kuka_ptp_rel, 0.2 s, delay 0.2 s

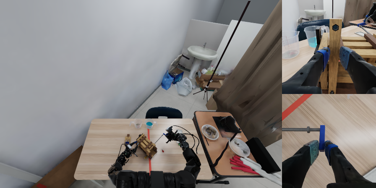R joints 45 34 -47 47 38 39 -23, 428 -160 121, 48 49 -73, 72 -69 2, 8. L joints -21 -29 54 36 -23 -23 -63, 345 115 127, 74 -67 10, -67 -74 0, 15. Camera -109 75 1221, 70 2 -71, 3 -100 1

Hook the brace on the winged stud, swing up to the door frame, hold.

R: GRIP(0.0)
L: PTP_REL {A1 0.57, A2 0.50, A3 0.48, A4 -0.36, A5 2.11, A6 3.61, A7 -2.20}
L: GRIP(0.0)
